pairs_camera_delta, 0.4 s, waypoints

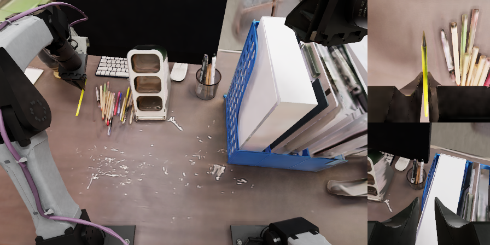R 172 -158 259, -17 -65 74, 98 -16 8, 20. L -363 -132 629, -14 23 96, 99 2 14, 5. Camera 557, 0 -48 -88

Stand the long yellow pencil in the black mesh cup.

R: position x=+0 y=+0 z=+0 rotation rx=+0.1 ry=+0.0 rz=+0.1 grip=+1 | L: position x=+103 y=+4 z=-112 rotation rx=+18.7 ry=+10.4 rz=+7.9 grip=-5
